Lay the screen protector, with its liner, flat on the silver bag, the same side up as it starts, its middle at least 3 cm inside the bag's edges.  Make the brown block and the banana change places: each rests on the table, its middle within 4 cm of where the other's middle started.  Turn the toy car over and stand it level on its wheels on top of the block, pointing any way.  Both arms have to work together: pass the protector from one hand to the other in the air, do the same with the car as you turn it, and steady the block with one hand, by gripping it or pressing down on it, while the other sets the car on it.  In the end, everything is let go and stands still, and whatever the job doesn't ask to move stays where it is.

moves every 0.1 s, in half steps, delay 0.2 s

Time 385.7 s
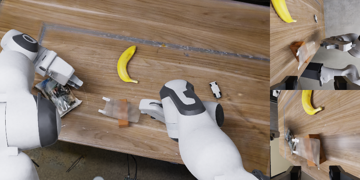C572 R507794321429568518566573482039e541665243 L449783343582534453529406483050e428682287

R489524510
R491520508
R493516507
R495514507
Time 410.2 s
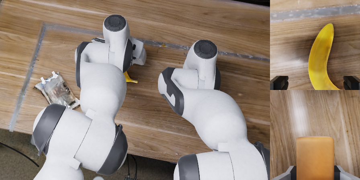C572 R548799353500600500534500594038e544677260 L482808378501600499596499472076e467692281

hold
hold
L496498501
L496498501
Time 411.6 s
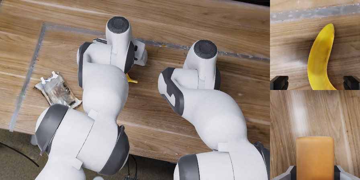C572 R548799353500600500534500594038e544677260 L482810378499600500596501472076e468693282

L509550507
L509542507
L509534507501496494500
L509522507501496494500
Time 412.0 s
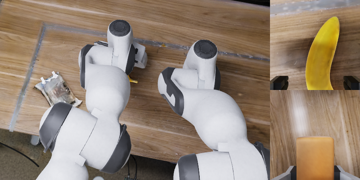C572 R548799353500600500534500594038e544677260 L482817378497600499596502472076e469697283

L509516505501496494500
L509510505501498494500
L509506503501498494500
L509506503499498494500
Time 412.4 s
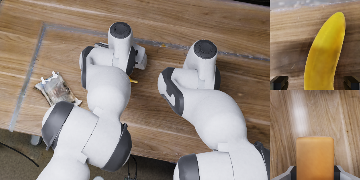C572 R548799353500600500534500594038e544677260 L482819378497600500596503472076e469698284

L509506503499498494500
L509506503499498494500
L509504503499498494500
L506504501499498494460
L504502501499498496460
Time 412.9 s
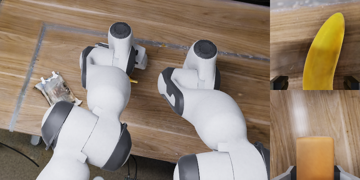C572 R548799353500600500534500594038e544677260 L483819379498600500596502472076e469699285

L502502500500500498460
L502500500500500498460
L502500500500502500465
L500500500500502500465
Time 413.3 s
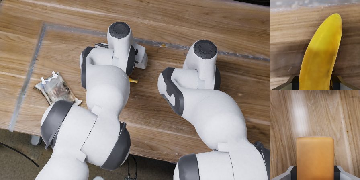C572 R548799353500600500534500594038e544677260 L483820379500600500597500474036e468699285

L500500500500502500465
L498482488500500500490
L498466476500496500490
L496450450500484500490
L494436424500474500490
L489434396500464502490
L486436377500458502490
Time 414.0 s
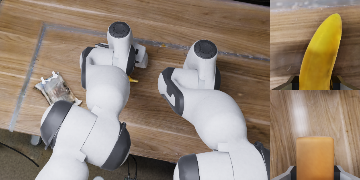C572 R548799354500600500534500594038e544677260 L484818378501600500598499478036e468696283

L484444365500456502490
L481454359498454500490
L477462360498454500490
L475468360498454500490
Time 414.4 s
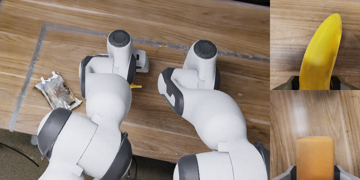C572 R548799353500600500534500594038e544677260 L484813365500600500600500497036e469688276

L475474362500456500490
L477480362500456500490
L479486364500456500490
L480490367498456500490
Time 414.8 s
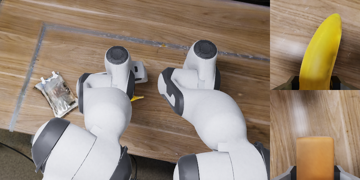C572 R548799353500600500534500594038e544677260 L483812350500600500598500518036e469680268

L483488395498468500490
L483492408500474500490
L485494419500480500490
L486494427500484500490
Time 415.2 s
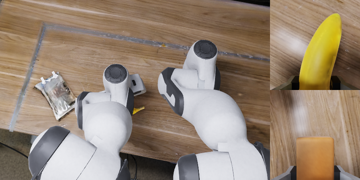C572 R548799353500600500534500594038e544677260 L481814336500600500593500536036e470676263

L489498431500488498490
L494498436500492498490
L496498442500494498490
L495498448
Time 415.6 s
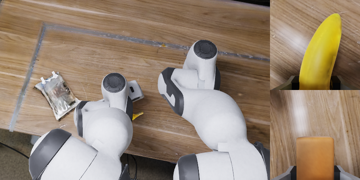C572 R548799353500600500534500594038e544677260 L480816331499600500592501540036e470676261

L494498454
L493498459
L492502463
L491504467
